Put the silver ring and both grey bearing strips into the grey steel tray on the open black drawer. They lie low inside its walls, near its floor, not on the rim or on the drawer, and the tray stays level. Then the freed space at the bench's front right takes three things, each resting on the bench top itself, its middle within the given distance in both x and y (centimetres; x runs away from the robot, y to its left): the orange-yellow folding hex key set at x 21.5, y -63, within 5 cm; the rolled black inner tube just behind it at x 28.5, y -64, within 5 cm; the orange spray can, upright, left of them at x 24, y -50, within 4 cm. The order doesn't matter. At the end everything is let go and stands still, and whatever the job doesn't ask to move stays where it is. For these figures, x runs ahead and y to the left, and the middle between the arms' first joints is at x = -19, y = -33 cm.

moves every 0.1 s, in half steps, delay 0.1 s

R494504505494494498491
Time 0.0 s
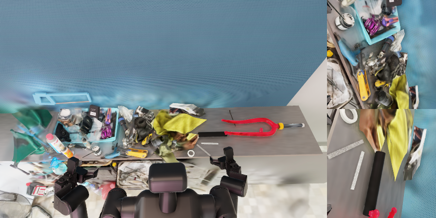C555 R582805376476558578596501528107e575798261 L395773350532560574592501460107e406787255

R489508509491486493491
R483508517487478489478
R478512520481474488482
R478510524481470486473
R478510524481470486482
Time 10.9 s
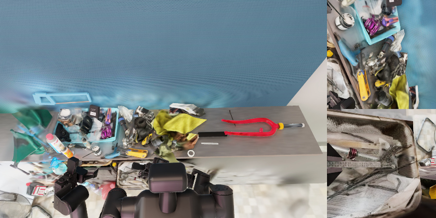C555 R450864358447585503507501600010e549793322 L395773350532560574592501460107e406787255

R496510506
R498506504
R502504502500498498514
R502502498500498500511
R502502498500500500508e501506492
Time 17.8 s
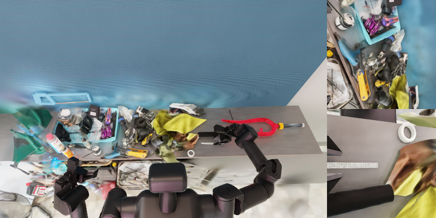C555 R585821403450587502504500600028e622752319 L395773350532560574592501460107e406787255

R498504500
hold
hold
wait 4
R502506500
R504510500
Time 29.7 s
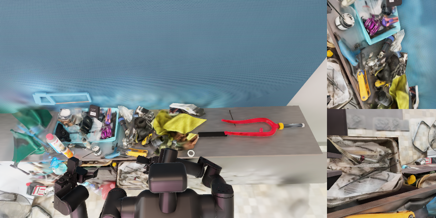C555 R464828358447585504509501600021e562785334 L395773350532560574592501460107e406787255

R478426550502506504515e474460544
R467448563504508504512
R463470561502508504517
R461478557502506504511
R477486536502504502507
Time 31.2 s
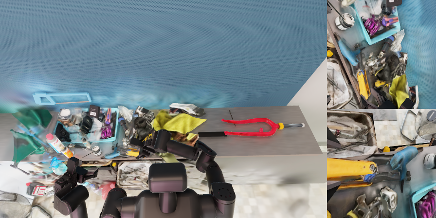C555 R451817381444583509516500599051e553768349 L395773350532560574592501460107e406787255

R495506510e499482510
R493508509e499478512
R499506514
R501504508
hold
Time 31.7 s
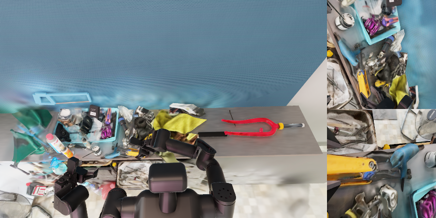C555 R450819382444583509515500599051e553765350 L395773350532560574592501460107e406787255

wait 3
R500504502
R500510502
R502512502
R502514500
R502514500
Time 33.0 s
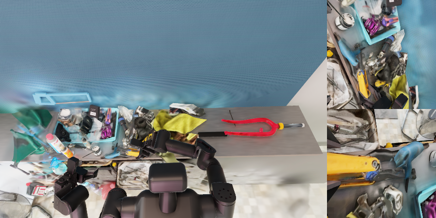C555 R450823383444583509516500599051e554765351 L395773350532560574592501460107e406787255

R502514500
R502514500
R500508500500502500460
R500504500500502500460
R500500498498500500460e500494504
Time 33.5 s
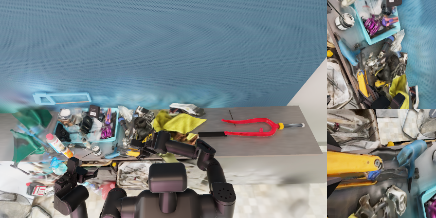C555 R451825383444583509516500599036e554765350 L395773350532560574592501460107e406787255

R500500498498500500469e500492504
R500500502500500500469
R500500502502500500469
hold
hold
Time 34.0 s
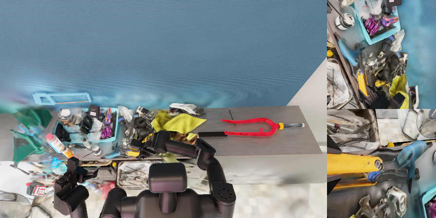C555 R451825382444583509516500599032e554764351 L395773350532560574592501460107e406787255

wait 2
R500470502
R500440502
R504410504
R514398505
R538428507
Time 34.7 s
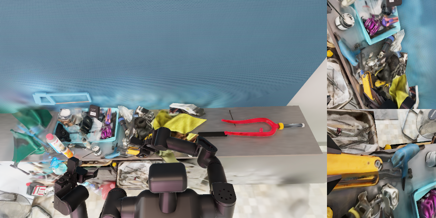C555 R453815382446583508516500599032e556761352 L395773350532560574592501460107e406787255

R553458508502498502490
R568488504e570478506
R566492503e572476504
R570498506502498500490
R568498504
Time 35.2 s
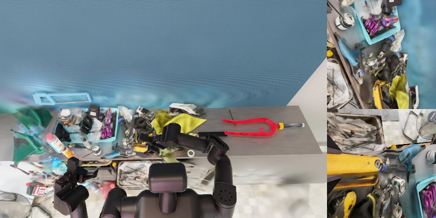C555 R466808383445583508515500599032e569756354 L395773350532560574592501460107e406787255

R568498504500496500490
R568498504
R568500504
R566500501502498500490
R568500502
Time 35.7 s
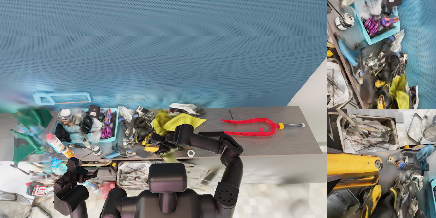C555 R485808383445583507513500599032e587753350 L395773350532560574592501460107e406787255

R568498504500496500490
R568498504
R568500504e555498464
R568500502500498500490e553500460
R566500499
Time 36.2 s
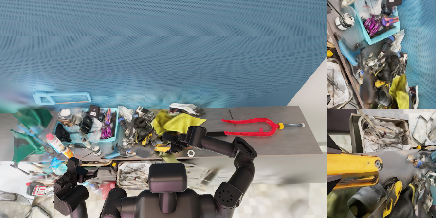C555 R503809383445583505510500599032e602750343 L395773350532560574592501460107e406787255

R566498503502498502490
R568500502
R568500500500498500490
R568500502
R568500504500498500490
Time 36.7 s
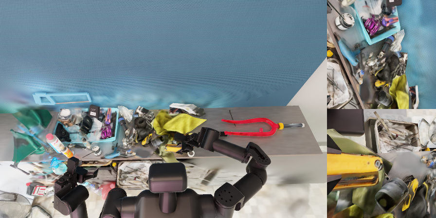C555 R520809384444583504508500600032e614746333 L395773350532560574592501460107e406787255

R568500502
R570502504500498500490
R572502504e530496456
R572504504500500500490e526498456
R568502504
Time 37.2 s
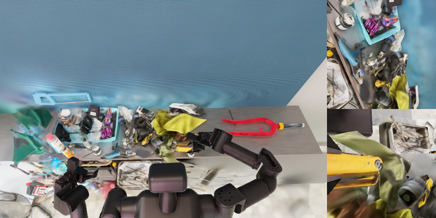C555 R538810384444583502505500600032e623743322 L395773350532560574592501460107e406787255

R570500506500498500490
R570500506
R572504504
R572504502500500500490
R572504502
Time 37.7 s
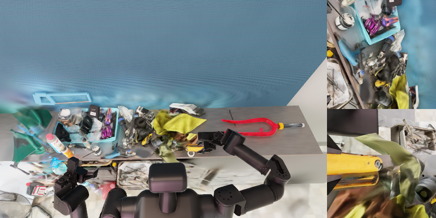C555 R555810384444583502503500600032e628740313 L395773350532560574592501460107e406787255

R570504502500498500490
R568512502
R566520503500498498490
R540516501
R526522502
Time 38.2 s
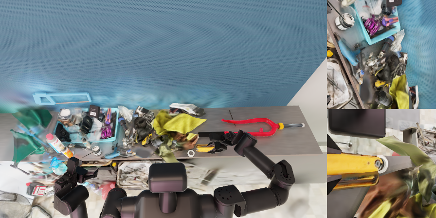C555 R572813385444583501501500600032e630739308 L395773350532560574592501460107e406787255

R522528502
R524532500
R512518501
R506516500
R504518502
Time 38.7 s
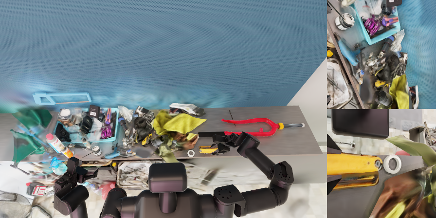C555 R577819385445583501501500600032e630740308 L395773350532560574592501460107e406787255

R504518500
R502514502
R500510502
R500510502
R500510502
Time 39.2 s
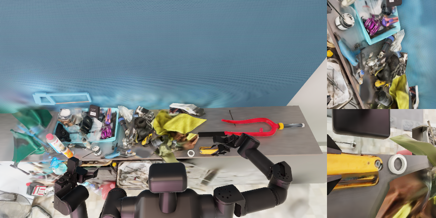C555 R578823385444583500501500600032e629742309 L395773350532560574592501460107e406787255

R500510502
R500510502e498514500
R498506502500500502519e498512498
R496500502500500502519
R498496502500500502516
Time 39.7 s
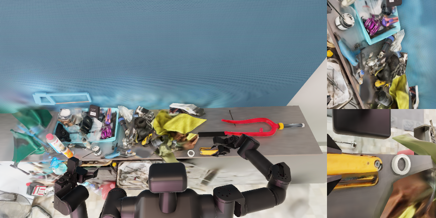C555 R579825384444583500501500600033e629743309 L395773350532560574592501460107e406787255

R498498502500500500505
hold
hold
R498498502
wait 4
R498472500
R498444500
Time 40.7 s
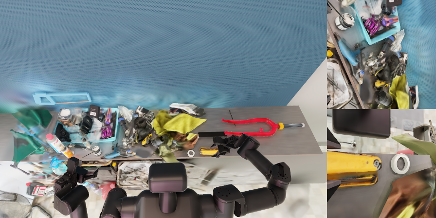C555 R579825385444583500501500600049e629743309 L395773350532560574592501460107e406787255

R482436504
R461442505502500498500
R444466501500498496505
R438484501500500496505
R432496500500498496507
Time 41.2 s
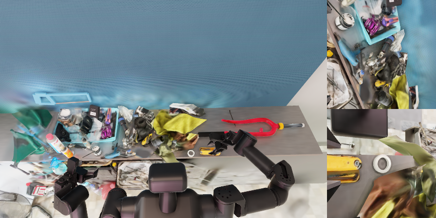C555 R572813385446584500501501600051e630740308 L395773350532560574592501460107e406787255

R432496500
R432496500502498496505
R432496500500498496500
R430498500500496496505
R436500501e475530534
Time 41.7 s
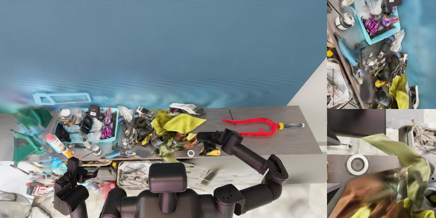C555 R553813385450587500500501600060e626743316 L395773350532560574592501460107e406787255

R458498499500498498500e484524519
R466508497
R468516499500500496500
R466516497
R478510496
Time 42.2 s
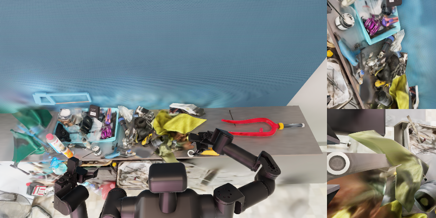C555 R543814385452588500500500600062e622748322 L395773350532560574592501460107e406787255

R490512499
R494518500
R494522498
R494518498
R496512498
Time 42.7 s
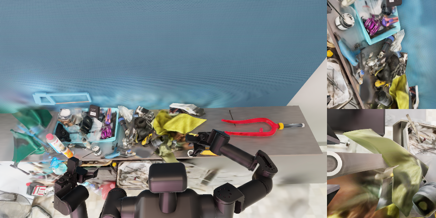C555 R540817385453588500499500600062e620750324 L395773350532560574592501460107e406787255

R500512498
R502516498
R500518498
R500514498
R500508498
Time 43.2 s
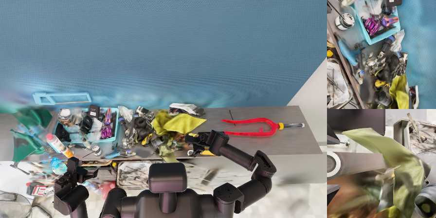C555 R539820385453588500499500600062e619751324 L395773350532560574592501460107e406787255

R502506498
R502504498
R502504500
R502504500
R502504498
R500504498
R500504498
R500504498
R500504498
R502504498
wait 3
R504506500
R504510500
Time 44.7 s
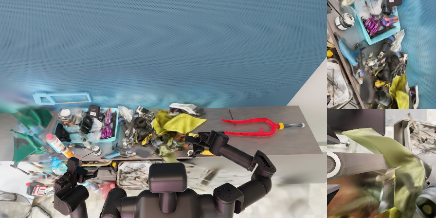C555 R539820385453588500499500600062e619752324 L395773350532560574592501460107e406787255

R506512500
R504508500
R504508500
R502510500
R502514498
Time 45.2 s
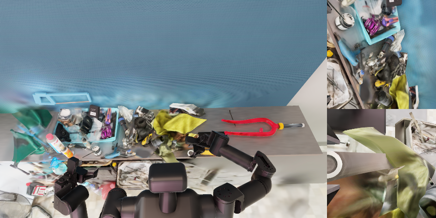C555 R540823385453588500499500600062e619752323 L395773350532560574592501460107e406787255

R502508498
R500508500
R500510502
R500514500
R500508498
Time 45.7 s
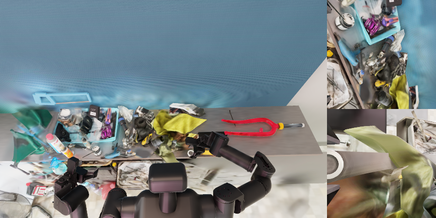C555 R541825385453588500499500600063e619753323 L395773350532560574592501460107e406787255

R500504498500500500460
R500500500500500500460
R500500500500500500460
R500500500500500500460
R500500500500500500460
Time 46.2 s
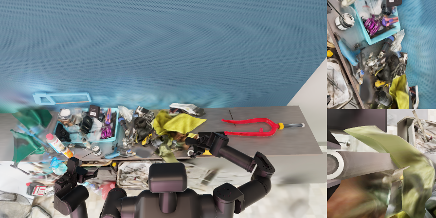C555 R541826385453588500499500600047e619753323 L395773350532560574592501460107e406787255

R500500500500500500460
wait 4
R498468500
R496438500
R476424496
R459428491
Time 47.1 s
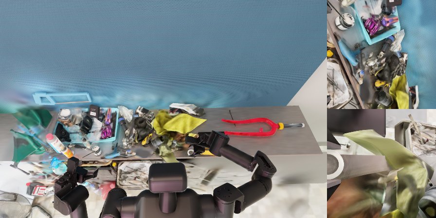C555 R540819384453588499500501600047e619752324 L395773350532560574592501460107e406787255

R439454481
R431478480
R430496472
R430500472
R428502472e458542525
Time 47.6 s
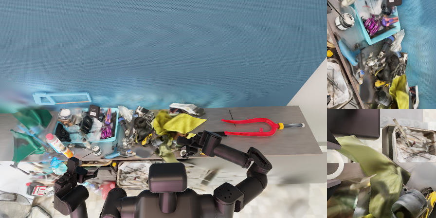C555 R526813379453588500500500600047e614753330 L395773350532560574592501460107e406787255

R428502472e452544524
R426504468
R428504470
R428502472
R430502470
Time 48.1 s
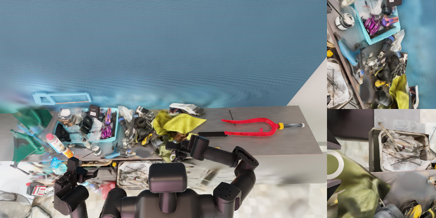C555 R509815372453589500500500600047e602763336 L395773350532560574592501460107e406787255

R430504470
R430506470
R430510472
R432516474
R436524477
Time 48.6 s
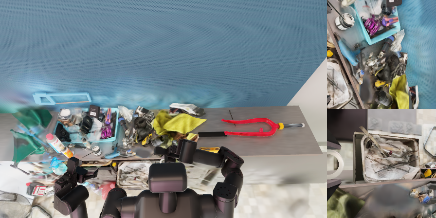C555 R491817365453588500500500600047e587771340 L395773350532560574592501460107e406787255

R438530475
R442538477
R444544479e454514502
R451552482e462512501
R457554488
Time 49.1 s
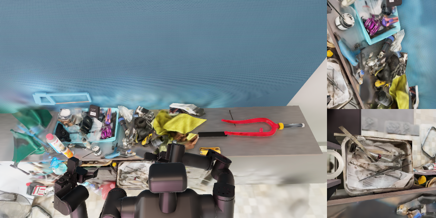C555 R476826360452588500500500600047e574777340 L395773350532560574592501460107e406787255

R463560491
R465564489
R472566494
R474568494
R480570496
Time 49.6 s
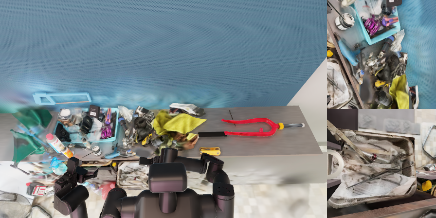C555 R467842359452588500499500600047e567781338 L395773350532560574592501460107e406787255

R482570497
R490542497
R492536497
R486538503
R490544499
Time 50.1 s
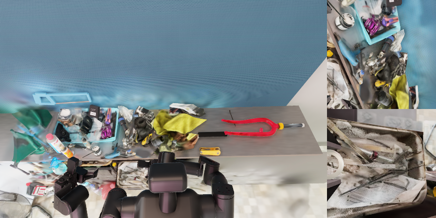C555 R464853359452588500499500600047e563784335 L395773350532560574592501460107e406787255

R494524498
R494518498
R492518499
R494522498
R494518498
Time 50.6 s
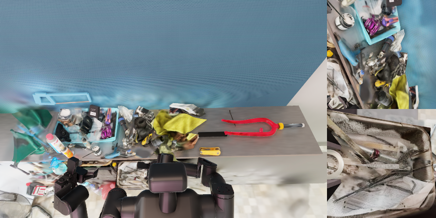C555 R462862360453588500500500600047e560785334 L395773350532560574592501460107e406787255

R496512498
R496508500
R496510500
R494512500
R494512498
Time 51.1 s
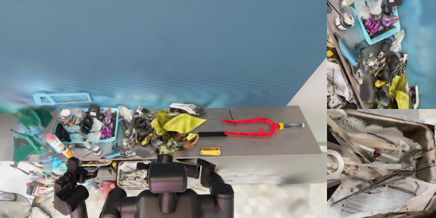C555 R461865360453588500500500600047e558786333 L395773350532560574592501460107e406787255

R496508498
R500504498500498500514e498494506
R502504498498500498508e499494508
R504502500500500498506
hold
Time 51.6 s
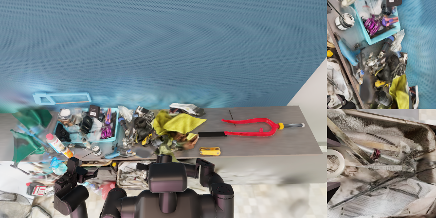C555 R460866359453588499499500600055e557786334 L395773350532560574592501460107e406787255

hold
hold
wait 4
R506474500
R512446499
R516414503
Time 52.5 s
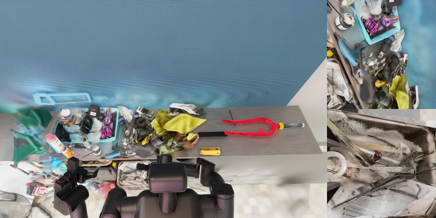C555 R461863358453588499499500600055e559785334 L395773350532560574592501460107e406787255

R518396503
R520388504
R520386502
R522386506
R521386512
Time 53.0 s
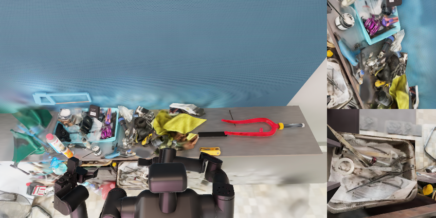C555 R467838357454589499499501600055e566779340 L395773350532560574592501460107e406787255

R524394524502494498500
R525402534502488496500
R528416552507480491508
R529430563507472487508
R528450569507474485510e513366555
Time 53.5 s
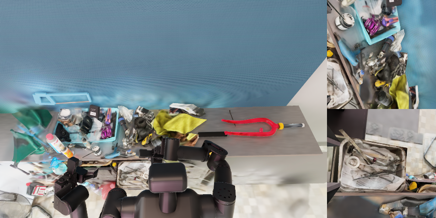C555 R473814363458590493486501599059e569763350 L395773350532560574592501460107e406787255

R528462571509478487506
R526468570507478487508
R526476570507478487506
R522482572505484488500
R518488570503488492500
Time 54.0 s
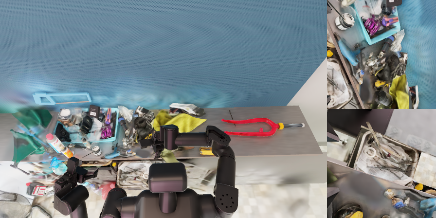C555 R479806379470595489464500593071e570739359 L395773350532560574592501460107e406787255

R514494569502490494500
R514498569502492494500
R512502567502492494500
R511504565502492494500e476508502
R507504541e482512501
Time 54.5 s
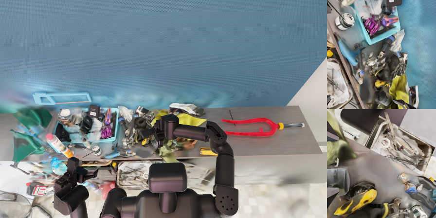C555 R483804396476596488455500589071e566733360 L395773350532560574592501460107e406787255

R500510528500498500500
R501510532500494498500
R505512535500494496500
R502510520
R501514510
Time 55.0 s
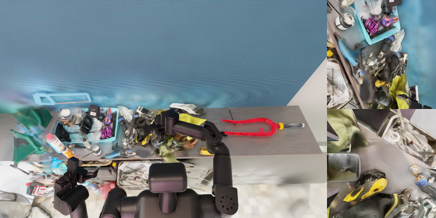C555 R484806405478597488451500587071e561735360 L395773350532560574592501460107e406787255

R500518506
R500520504
R500516504
R500512502
R498510502
